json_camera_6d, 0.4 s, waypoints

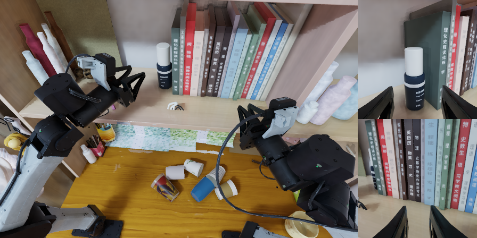R 170 -23 442, -29 -78 56, 96 -21 20, 26. L -126 -129 489, 61 -68 41, 79 46 -41, 53. Camera 868, 1 -68 -74
{"right": {"position": [0.170, -0.023, 0.442], "rotation": [0.042, -0.595, -0.803, 0.957, -0.207, 0.203], "gripper": 0.026}, "left": {"position": [-0.126, -0.129, 0.489], "rotation": [-0.092, -0.574, -0.813, 0.789, 0.457, -0.412], "gripper": 0.053}}

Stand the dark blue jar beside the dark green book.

{"right": {"position": [0.171, -0.023, 0.442], "rotation": [0.043, -0.595, -0.803, 0.957, -0.205, 0.203], "gripper": 0.026}, "left": {"position": [-0.128, -0.131, 0.487], "rotation": [-0.083, -0.576, -0.813, 0.799, 0.449, -0.400], "gripper": 0.053}}
